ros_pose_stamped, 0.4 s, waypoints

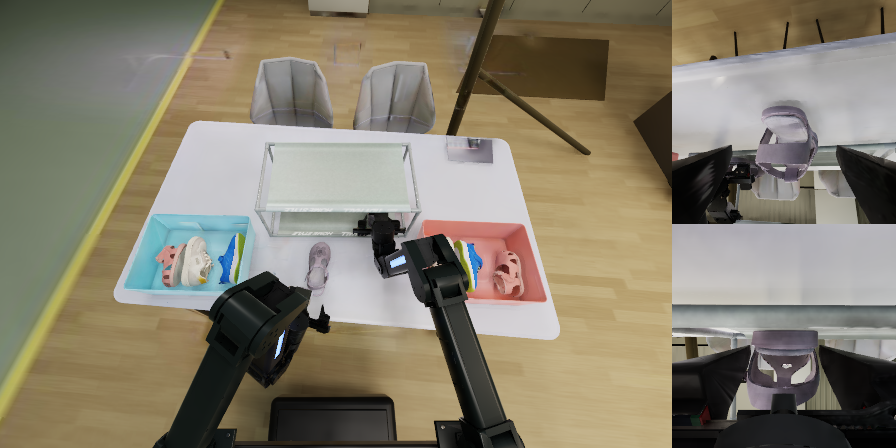R 592 -155 28, 89 -3 -45, 4 100 -1, 62. L 297 78 59, 68 -24 -69, 32 95 -1, 83. Camera 151 -1 859, 45 -1 -89, -2 -100 0
right_pose: {position: {x: 0.5920, y: -0.1547, z: 0.0284}, orientation: {x: 0.014, y: 0.853, z: -0.012, w: 0.522}}
right_gripper: {position: 0.0617}
left_pose: {position: {x: 0.2974, y: 0.0777, z: 0.0592}, orientation: {x: 0.145, y: 0.908, z: -0.068, w: 0.386}}
left_gripper: {position: 0.0825}

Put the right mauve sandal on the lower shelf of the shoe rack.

right_pose: {position: {x: 0.5692, y: -0.1536, z: 0.0306}, orientation: {x: 0.014, y: 0.852, z: -0.012, w: 0.523}}
right_gripper: {position: 0.0834}
left_pose: {position: {x: 0.3368, y: 0.0602, z: 0.0369}, orientation: {x: 0.095, y: 0.896, z: -0.051, w: 0.430}}
left_gripper: {position: 0.0838}
